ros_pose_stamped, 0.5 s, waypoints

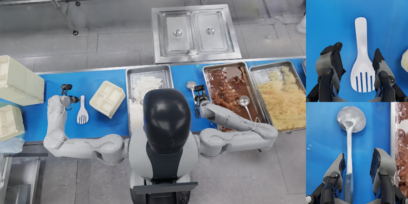R 382 -333 124, 73 -3 -68, 10 -99 14, 45. L 413 633 108, 41 2 -91, 1 -100 -2, 49. Camera -27 35 1302, 30 -1 -95, -6 -100 -1
right_pose: {position: {x: 0.3818, y: -0.3332, z: 0.1238}, orientation: {x: 0.915, y: 0.073, z: 0.395, w: 0.046}}
right_gripper: {position: 0.0446}
left_pose: {position: {x: 0.4128, y: 0.6327, z: 0.1084}, orientation: {x: -0.978, y: -0.002, z: -0.208, w: 0.010}}
left_gripper: {position: 0.0490}

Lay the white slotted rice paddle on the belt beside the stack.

right_pose: {position: {x: 0.3814, y: -0.3341, z: 0.1243}, orientation: {x: 0.916, y: 0.073, z: 0.391, w: 0.044}}
right_gripper: {position: 0.0461}
left_pose: {position: {x: 0.4128, y: 0.6327, z: 0.1184}, orientation: {x: -0.977, y: -0.001, z: -0.212, w: 0.009}}
left_gripper: {position: 0.0504}
